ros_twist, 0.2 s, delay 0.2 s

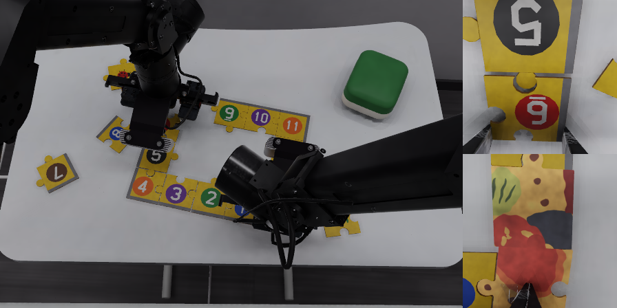R 213 -72 14, 29 -3 -96, -19 -98 -2, 0. L 385 105 16, 3 0 -100, 21 98 0, 50. Camera -12 10 711, 42 -2 -91, 0 -100 2

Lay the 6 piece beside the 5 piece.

right_twist: {linear: {x: 0.000, y: 0.000, z: 0.000}, angular: {x: 0.00, y: 0.00, z: 0.00}}
right_gripper: {position: 0.000}
left_twist: {linear: {x: 0.011, y: 0.024, z: 0.022}, angular: {x: 0.00, y: -0.02, z: -0.01}}
left_gripper: {position: 0.040}
